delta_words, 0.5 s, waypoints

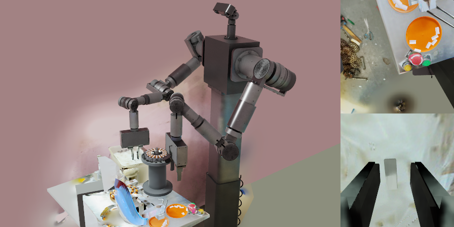R -189 902 1783, 0 100 0, 95 0 30, 20. L 23 762 1361, -1 100 2, -32 -2 95, 80. Camera 1015, 0 34 94, 100 0 0

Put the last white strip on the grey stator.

R left 3 down 8 near 4 ccw 3 close 1 L right 1 down 1 away 2
